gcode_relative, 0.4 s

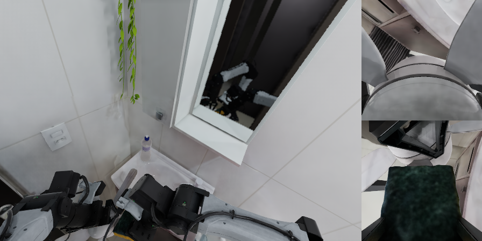R 192 4 226, 22 42 -88, 75 -65 -13, 57. L 269 97 156, 5 -52 -86, -27 -83 49, 93. Camera 48 23 763, 67 -42 -61, -39 -90 19

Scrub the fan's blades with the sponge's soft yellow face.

T1 G91 G1 X-25.2 Y-29.4 Z14.1 A0.1 B0.0 C0.2 S42.3
T2 G91 G1 X0.0 Y0.0 Z0.0 A0.0 B0.0 C0.0 S74.4
